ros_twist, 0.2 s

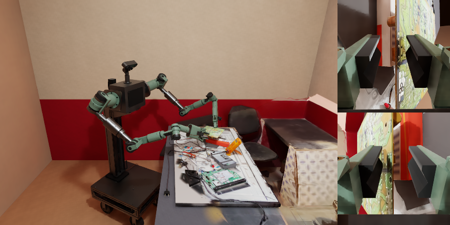R 757 63 110, 44 78 -44, -2 -49 -87, 26. L 765 254 107, 33 -82 -47, -1 -50 86, 25. Base. Head 0 40. Camera 1275 -1441 874, -47 82 -34, 87 50 0

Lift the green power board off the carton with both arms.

right_twist: {linear: {x: 0.002, y: 0.000, z: 0.012}, angular: {x: 0.00, y: 0.00, z: 0.00}}
right_gripper: {position: 0.021}
left_twist: {linear: {x: 0.002, y: 0.000, z: 0.012}, angular: {x: 0.00, y: 0.00, z: 0.00}}
left_gripper: {position: 0.020}
cmd_vel: {linear: {x: 0.000, y: 0.000}, angular: {z: 0.00}}
head: {pan: 0.00, tilt: 0.00}
